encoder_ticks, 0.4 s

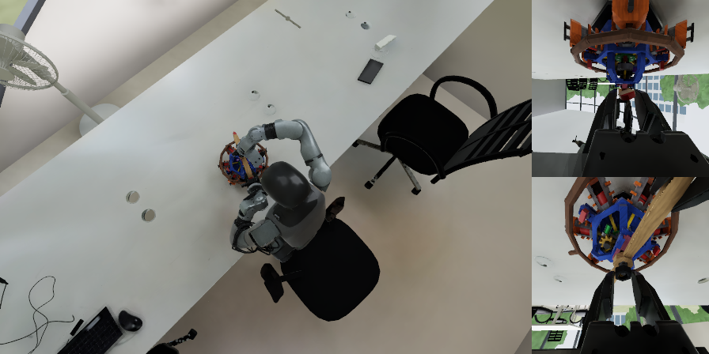R joints -128 -40 108 15 -3 -34 57, 325 -29 175, 27 1 -96, -5 100 0, 21. L joints -32 31 -36 -51 97 -52 -77, 241 8 144, 79 -34 -50, 39 92 0, 22. Camera -76 196 1235, 23 -20 -95, -68 -74 -1
596,1597,3273,2217,2014,1663,2692,21,1681,2399,1633,1469,3155,1454,1168,22

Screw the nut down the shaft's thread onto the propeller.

589,1628,3275,2161,2152,1938,2800,0,1681,2399,1633,1469,3155,1454,1168,0
